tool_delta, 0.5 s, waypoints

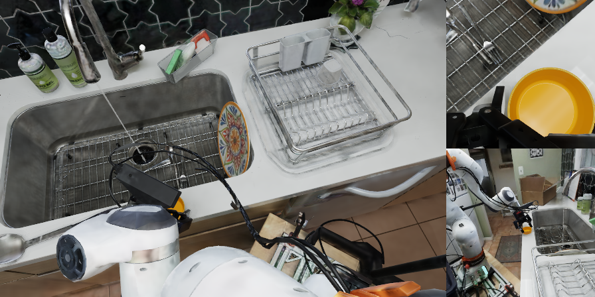R -142 724 221, 27 83 49, 88 0 -48, 88. Camera 748, -1 88 47, 100 2 0

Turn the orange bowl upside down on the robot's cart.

R501501492500544500501
